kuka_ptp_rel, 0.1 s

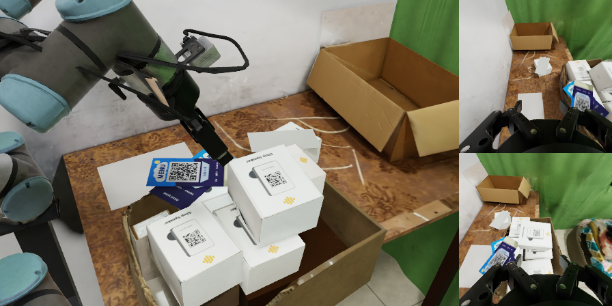R joints -72 -53 -112 -77 81 -165, 372 -285 436, 50 0 -87, 0 -100 1, 87. L joints -78 -54 -112 -74 84 -166, 375 139 432, 50 0 -86, -5 -100 -4, 87. Camera 149 -797 854, 35 71 -61, 90 -44 0

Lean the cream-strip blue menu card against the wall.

L: PTP_REL {A1 -2.81, A2 -0.38, A3 -2.31, A4 4.37, A5 1.56, A6 3.54}
